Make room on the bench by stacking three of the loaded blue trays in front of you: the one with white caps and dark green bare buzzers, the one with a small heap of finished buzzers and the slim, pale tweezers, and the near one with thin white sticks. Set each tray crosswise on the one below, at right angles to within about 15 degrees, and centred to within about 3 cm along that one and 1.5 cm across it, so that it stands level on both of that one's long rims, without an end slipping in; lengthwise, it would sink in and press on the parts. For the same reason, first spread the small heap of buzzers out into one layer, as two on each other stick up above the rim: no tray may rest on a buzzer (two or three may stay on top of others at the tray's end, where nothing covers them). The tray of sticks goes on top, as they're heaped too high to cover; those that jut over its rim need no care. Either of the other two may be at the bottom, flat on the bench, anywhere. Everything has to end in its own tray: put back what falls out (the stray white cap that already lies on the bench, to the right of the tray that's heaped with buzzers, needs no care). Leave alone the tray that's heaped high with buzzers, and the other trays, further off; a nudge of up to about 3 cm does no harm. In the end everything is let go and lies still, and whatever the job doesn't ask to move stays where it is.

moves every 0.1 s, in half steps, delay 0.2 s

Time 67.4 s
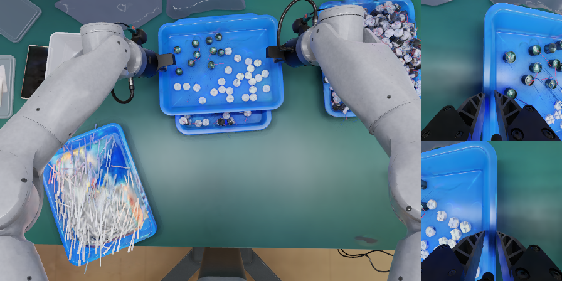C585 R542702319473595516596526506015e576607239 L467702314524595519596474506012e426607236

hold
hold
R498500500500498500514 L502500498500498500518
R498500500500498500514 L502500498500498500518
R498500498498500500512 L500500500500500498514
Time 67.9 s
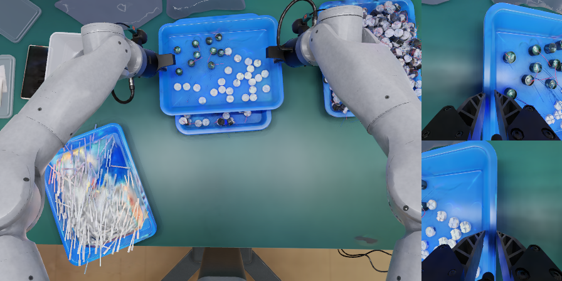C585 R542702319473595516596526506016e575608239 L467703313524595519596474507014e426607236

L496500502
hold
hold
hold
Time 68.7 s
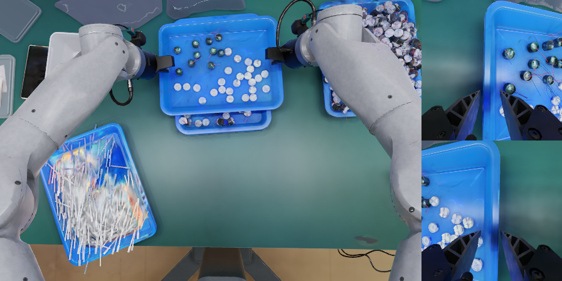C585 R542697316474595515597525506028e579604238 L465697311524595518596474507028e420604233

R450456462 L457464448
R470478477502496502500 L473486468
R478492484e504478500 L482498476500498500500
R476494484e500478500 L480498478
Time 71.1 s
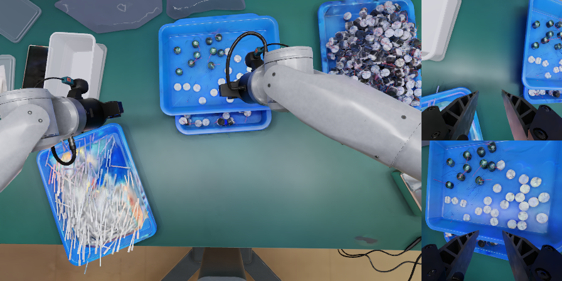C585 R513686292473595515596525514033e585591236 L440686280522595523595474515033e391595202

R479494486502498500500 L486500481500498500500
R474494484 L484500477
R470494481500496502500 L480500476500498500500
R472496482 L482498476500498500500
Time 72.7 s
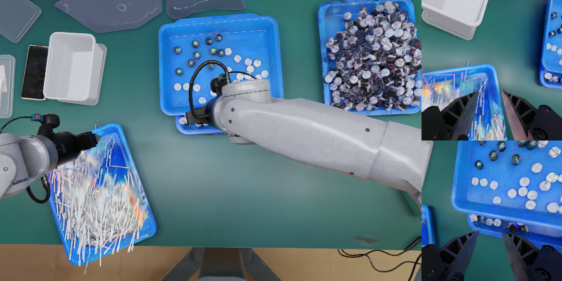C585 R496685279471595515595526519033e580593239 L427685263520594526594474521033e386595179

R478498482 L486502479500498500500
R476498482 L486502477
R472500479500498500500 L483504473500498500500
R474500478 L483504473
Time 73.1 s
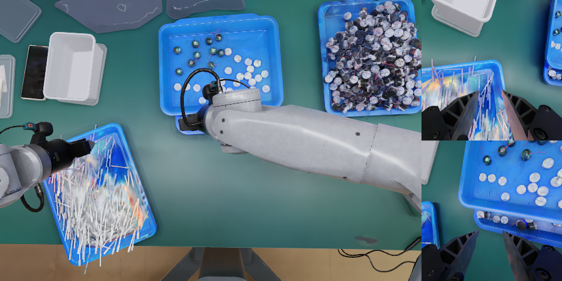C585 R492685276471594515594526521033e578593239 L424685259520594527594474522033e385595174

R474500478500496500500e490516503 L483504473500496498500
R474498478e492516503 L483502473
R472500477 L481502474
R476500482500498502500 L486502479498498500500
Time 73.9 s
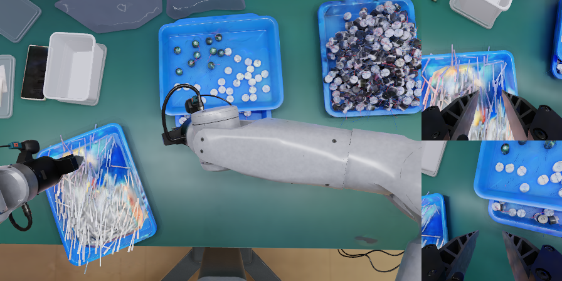C585 R483686269470594515594526523033e574596241 L417685251519594527593474525033e386595163

R474500478500498500500 L481504474
R474500478 L481504474500496500500
R474500478500496500500e486516501 L482502476
R478500480e490518501 L486502479
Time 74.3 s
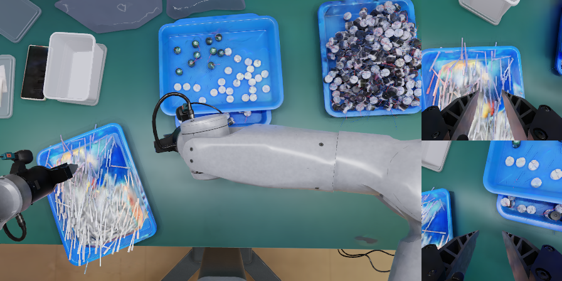C585 R478686265470594515593526525033e570597242 L413686245518594528593474526033e387593158

R478502478 L488504479
R476502480500498500500 L486506477500498500500
R474500478 L483506473
R474500478500496502500 L483506473500496498500
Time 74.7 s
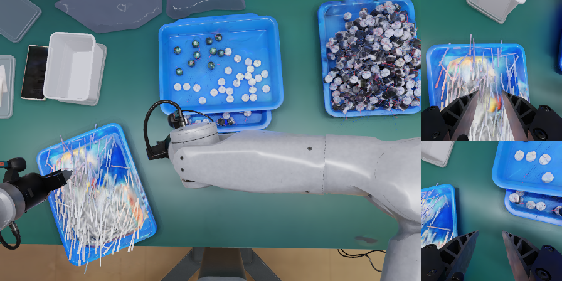C585 R474687261470594514593525527033e568600242 L410686242518594529593474527033e388592153

R474500478 L483504473e507480485
R474502478 L481506474498496500500e505478487
R474502478502498500500 L479506474
R478500482 L486504479
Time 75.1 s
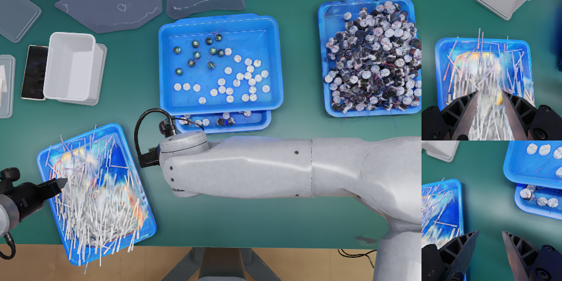C585 R470687258469594514592526528033e564601242 L407686237518594530592473529033e389590149

R478500482500496500500 L486502479
R476502480 L484504475500498500500
R474502480 L481506474
R474502480500498502500 L481506474500496500500e507480487
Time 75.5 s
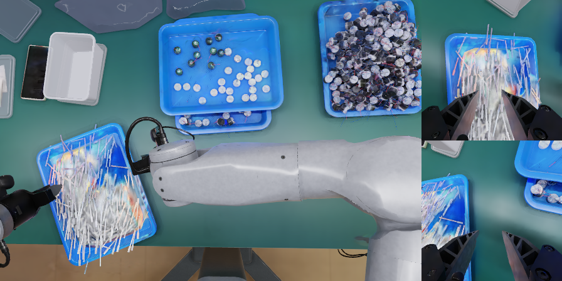C585 R466688253469594514592525530033e560602243 L403687233517594530592474530033e391587146

R476500480e484516499 L481506474e507478491
R476502480500498500500 L479506474498496500500
R476502478 L482504476
R478500482500498500500 L484504479
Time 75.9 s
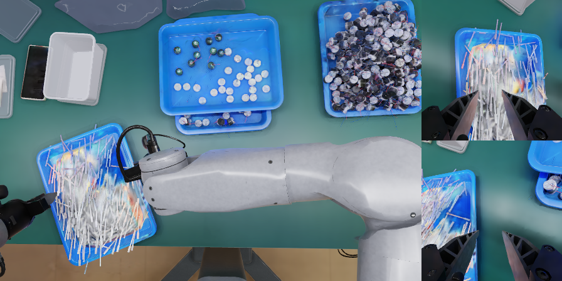C585 R462688250469594514591526531033e557603243 L401688229516594530591474531033e392585144

R481500486 L484504479
R481500488502498502500 L486504481500498500500
R483500488 L488504481
R485502485 L488504483500496500500e504484498
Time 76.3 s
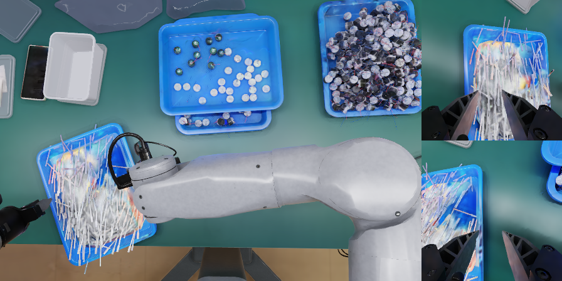C585 R458689247469594514591526532033e553605243 L398688225516594531591474532033e393584141

R487502487 L489504485e502484500
R489502489 L491504485
R491502493500498498500 L491502489
R491502493 L491502491
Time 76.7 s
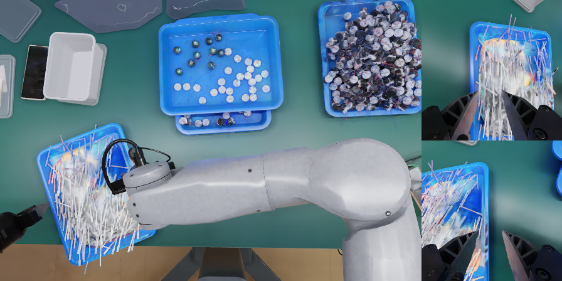C585 R455689245468594514591526533033e551605242 L396689222515594531590474534033e394581140

R491502493 L493502489
R493502493 L493504489
R493500495 L493504491
R493500495 L493502493
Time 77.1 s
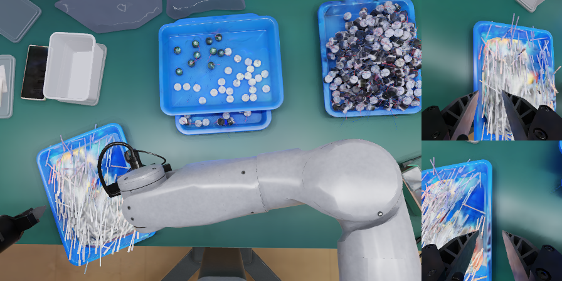C585 R453689243468594514590526534033e549606242 L394689221515594531590474534033e395581139

R493500495 L495502492500498500500
R493500495 L495502490
R493500495500500502500 L495504490
R493500495 L497504492
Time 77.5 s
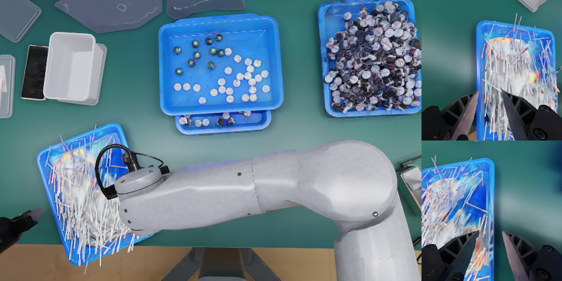C585 R452689242468594514590525534033e548606242 L393689220515594532590474534033e395581139

R493502495 L495502490
R493502493 L495502490
R493500495500498500500 L493502491500498500500
R493500495 L495504492
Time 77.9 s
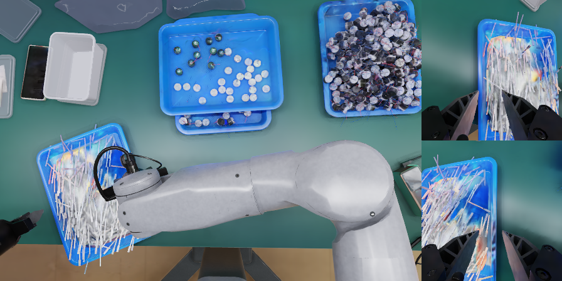C585 R451689241468594514590526534033e547607242 L392689218515594532590474534033e395580138

R496500498 L497502492
L500502496
hold
hold
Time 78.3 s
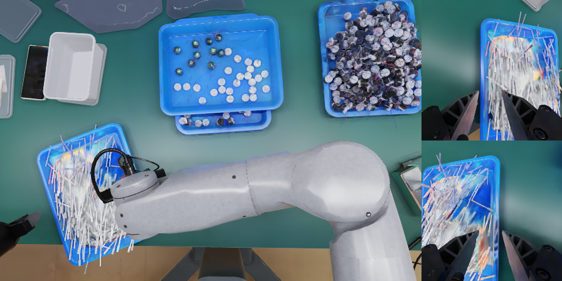C585 R450689240467594513590526535033e546607242 L391689217514594532590474535033e396580138

hold
R500514500500500500496 L500514498500500498496
R500526498 L500526498
R500532496 L502530498
R500530498 L502530500
R500528498 L502526500
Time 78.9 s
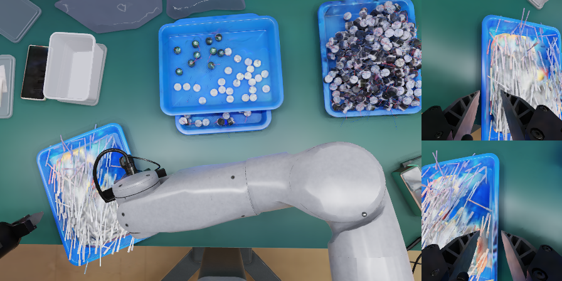C585 R450693240468594513590526535030e545608241 L391692217515594532590474535030e395581139

R500528498 L502526500
R498528498 L502528500
R498526500 L502528500498498500500
R498524498 L502524500
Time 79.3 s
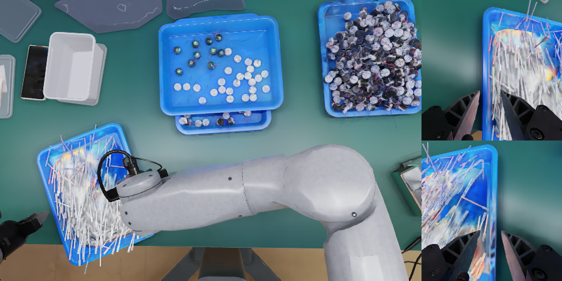C585 R450699240468594513590526535030e544611240 L392698217515594532590474535030e393583142

R498522498 L502520500
R500520498 L500520500
R500516500 L500516500
R498514500 L502514500
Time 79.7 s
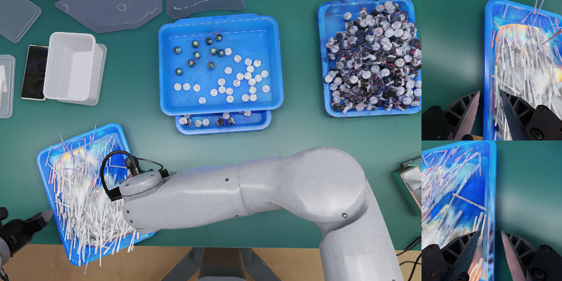C585 R449703240468594513590526535030e543613240 L392702217515594531589474536030e392584145

R496514498 L502512502
R498514498 L502512502
R498512498 L502512502
R498510498 L504510502
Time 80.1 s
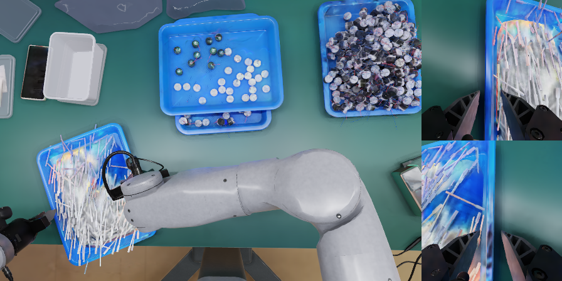C585 R449706240468594513590526535030e542615239 L392705217515594531589474536030e391585147

R498510498 L502510502
R498508498 L500508502e495496513
R498508500 L500506502e495496513
R498506500 L502506500
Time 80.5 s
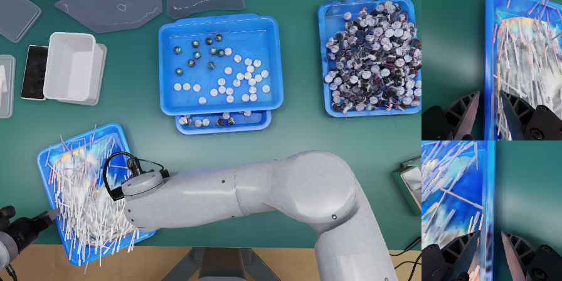C585 R449708240468594513590526535030e542616239 L393707217515594532589474537030e390586148

R498508500 L502506502
R498508498 L502508500
R498508498 L502508500
R498508498 L502508500
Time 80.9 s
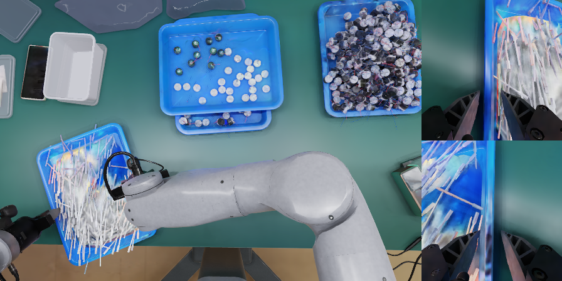C585 R448709240468594513590526535030e541617238 L393708217515594532589474536030e389586150

R498508500 L502508502
R498508498 L500508502
R498508498e499516494 L500508502
R498506498e501516494 L500508500
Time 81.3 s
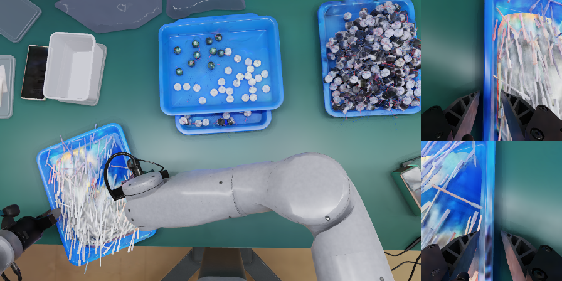C585 R448710239468594513590526535030e540618238 L394710217515594531589474536030e389586151

R500504498498500500470 L500504500500500500470
R500500502500500500470 L500502500500500500470
R500500504500500500484 L500500502500500500484
R500500504500500500489 L500500502500500500487
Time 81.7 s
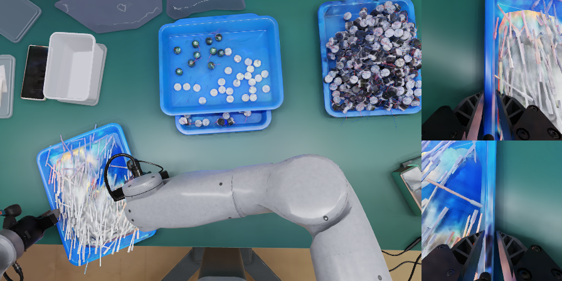C585 R448711239467594513590526536012e541619237 L394711217515594531589474536014e389587152

R500500504500500500489 L500500502500500500487
R500500504500500500489 L500500502500500500487
hold
hold
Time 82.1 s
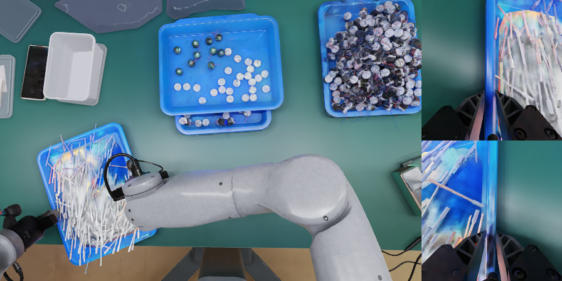C585 R448711239467594513590526536012e541619237 L394711217515594531589474536014e389587152

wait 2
R507474505 L506474503
R513450507 L513450505
R521430514 L521430512
R530424517 L530426515
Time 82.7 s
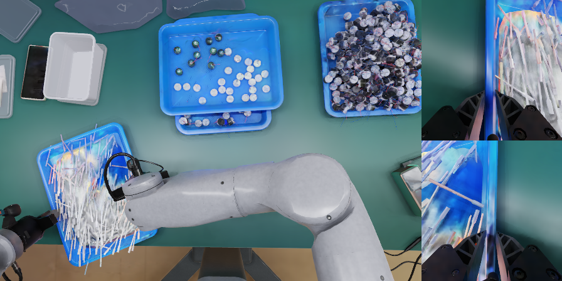C585 R449707239468594512590526536012e543617238 L395707218515594531589474536014e390585149

R538424523 L538426521
R544428524 L542428522
R538454521502502500490 L536454521e507482491
R532476517 L528478520504502502490e501488506
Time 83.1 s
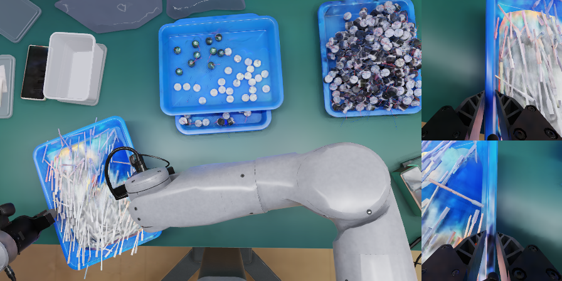C585 R456693242468594512590526536012e551610241 L402693220515594530589474537014e393582143

R529490509e532502499 L525492514
R529490509500502500490e534502499 L525492514500504500490
R529492507 L525492514
R529492507500504500490 L525490514
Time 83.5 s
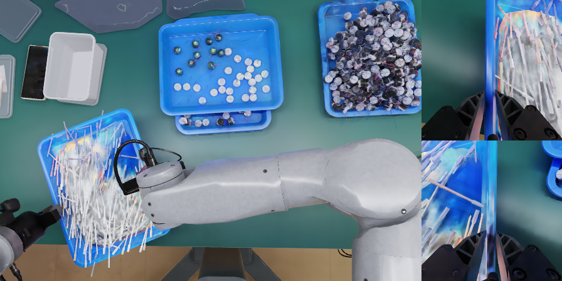C585 R462690245468594513590526535012e558607242 L408690224515594531590474535014e393580143

R525492508 L521490514502504502490
R525494510 L522494516
R529496511500502500490 L524496516
R529496509 L526496516500502500490
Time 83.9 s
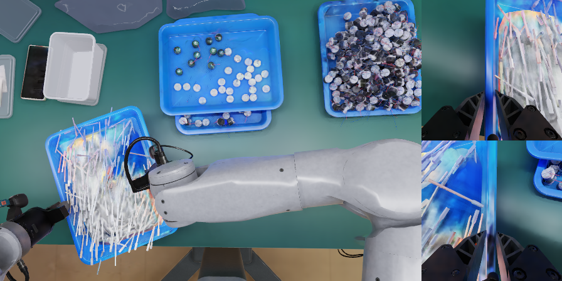C585 R466689246468594514591526533012e563607242 L412689226515594531590474534014e392581144

R529496509500502500490 L526498516
R529498509502504500490 L526498518500504500490
R529498509 L526498518
R529498509 L526496516502504500490
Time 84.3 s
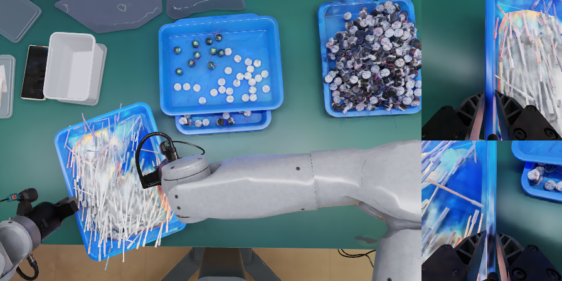C585 R473689248469594515592526531012e568606241 L418688229516594530591474532014e391583147

R527496510 L523496514
R527496508500502500490 L523498514
R527498508 L524498516500502502490
R527498510500502500490 L524496518
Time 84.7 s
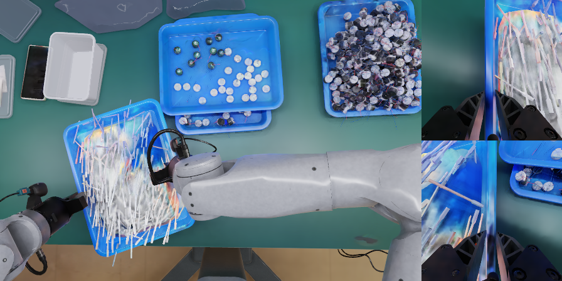C585 R478689250469594515592526530012e573605240 L423688231517594531591473531014e389584150

R529496509 L524496518502504500490
R529498509500502500490 L526498518
R529498509 L526498516e493502529
R529498509500502500490 L526496518500502502490e493502529
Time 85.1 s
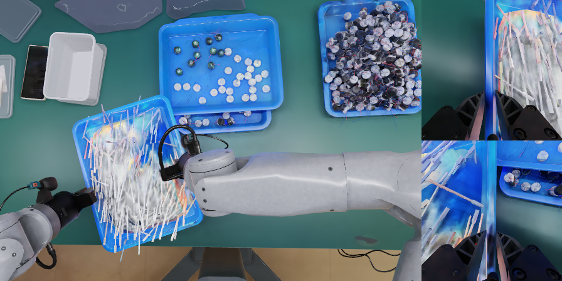C585 R483688252469594516592526528012e578603239 L428688234517594530592474529014e388586155

R527498506 L521498514
R525498508500502500490 L522498516500504500490
R525498510 L522498518
R525498514500502500490e525504488 L522498522
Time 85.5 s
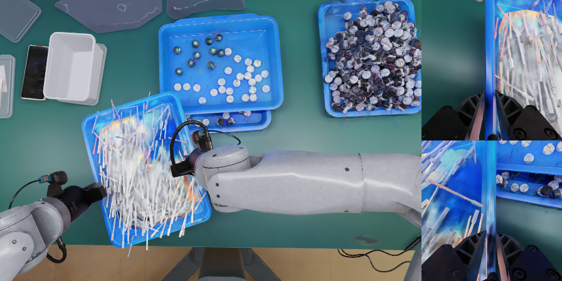C585 R488688254469594516593526527012e582603237 L432688237517594530592474528014e387587159

R525498514e525504488 L522498522502504500490
R525498512500504500490 L522498522
R525498512 L522498520
R525498514 L522498522502502500490
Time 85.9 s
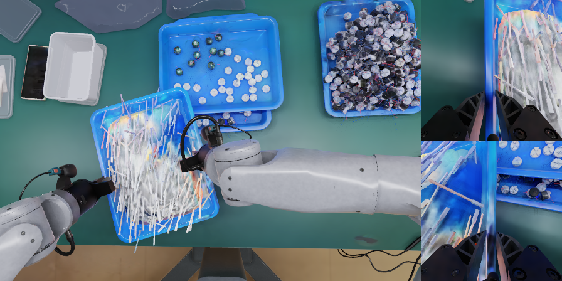C585 R493688256470594517593526525012e587603235 L437688240518594529593474526014e386590165

R523498512500502500490 L520496520
R521498514 L518496522502502502490
R522500516 L518498524
R522500518500502500490 L519498528500502500490
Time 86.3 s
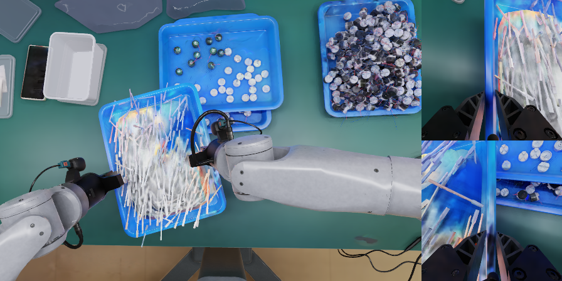C585 R498688259470594517594526524012e590602233 L442688243519594529593474525014e385592170

R522498516 L519498526
R522498516500502500490 L519498528502504500490
R522498518502502500490 L519498526
R522500516500502500490 L519498526
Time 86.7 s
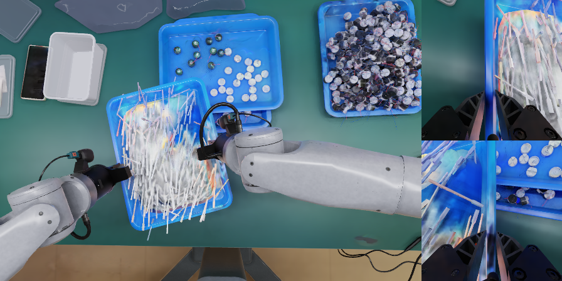C585 R502688262470594517594526522012e593601232 L446688248519594529594474523014e385595176

R522500516 L519498526502502500490
R520498518500502500490 L517498529
R518498520 L515498529502502502490
R516500521500502500490 L513498531
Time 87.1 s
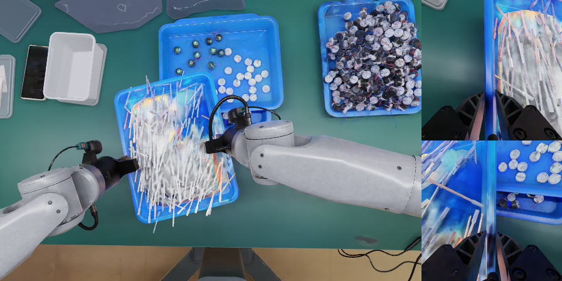C585 R507688266471594518594525521012e595601230 L450688253520594529594474521014e386598183

R516500521500504500490 L513498531500502500490
R516500521 L513498531
R516498521 L515498531502502500490
R516498523500502500490 L515498531
